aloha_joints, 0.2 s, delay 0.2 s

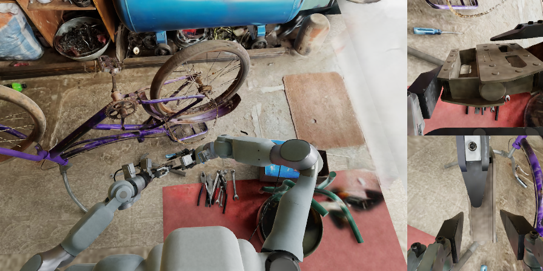R joints -150 -66 79 84 48 25 -18, 449 131 351, -6 85 -53, 84 33 43, 41. L joints 62 -25 -8 -124 -113 28 -35, 433 158 358, 53 -45 -72, -4 -86 51, 83. Camera 66 -7 1555, 40 -2 -92, -5 -100 0
[1.074, -0.431, -0.142, -2.172, -1.980, 0.485, -0.611, 0.82, -2.621, -1.159, 1.384, 1.470, 0.831, 0.430, -0.319, 0.41]

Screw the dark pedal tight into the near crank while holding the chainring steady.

[1.175, -0.370, -0.181, -2.152, -1.930, 0.404, -0.498, 0.65, -2.593, -1.101, 1.388, 1.494, 0.880, 0.444, -0.359, 0.41]
